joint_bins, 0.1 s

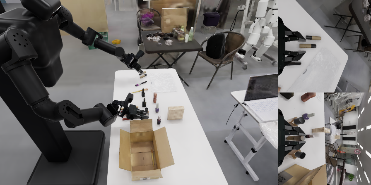R joints -31 -23 75 -68 -56 -17 -45, 539 -107 90, 93 0 -37, 0 -100 0, 18. L joints -27 45 -42 -73 95 14 54, 510 433 71, 44 37 -82, 65 -76 0, 32. Camera 492 -793 860, 0 77 -64, 100 -1 0

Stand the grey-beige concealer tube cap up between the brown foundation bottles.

128 129 128 130 128 127 129 0 128 128 128 128 128 128 128 78
